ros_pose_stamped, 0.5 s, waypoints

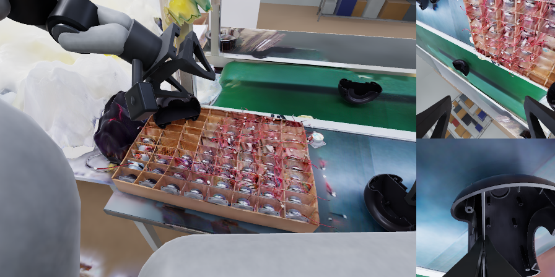R 256 -349 72, 21 7 -97, -29 96 0, 2. L 394 83 259, 18 -71 -68, 28 70 -65, 73. Base. Camera 62 60 459, 70 0 -72, -1 -100 -1
right_pose: {position: {x: 0.2565, y: -0.3486, z: 0.0720}, orientation: {x: -0.148, y: 0.983, z: 0.017, w: 0.111}}
right_gripper: {position: 0.0018}
left_pose: {position: {x: 0.3938, y: 0.0827, z: 0.2588}, orientation: {x: 0.097, y: 0.912, z: -0.373, w: 0.141}}
left_gripper: {position: 0.0729}
base: {forward: 0.0000, left: 0.0000, turn_left: 0.000}

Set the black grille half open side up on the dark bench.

right_pose: {position: {x: 0.2643, y: -0.3481, z: 0.0658}, orientation: {x: -0.153, y: 0.981, z: 0.014, w: 0.120}}
right_gripper: {position: 0.0000}
left_pose: {position: {x: 0.3939, y: 0.0826, z: 0.2591}, orientation: {x: 0.097, y: 0.912, z: -0.373, w: 0.141}}
left_gripper: {position: 0.0745}
